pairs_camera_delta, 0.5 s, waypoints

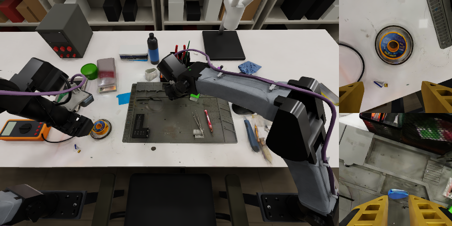R 24 -95 617, -11 -3 99, 95 -29 10, 20. L -299 37 464, 8 32 94, 91 37 -20, 63. Camera 542, -1 -46 -89

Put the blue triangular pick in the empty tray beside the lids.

R: position x=-10 y=-29 z=-12 rotation rx=+5.8 ry=-2.2 rz=+2.8 grip=-4 | L: position x=+0 y=+0 z=+0 grip=-1
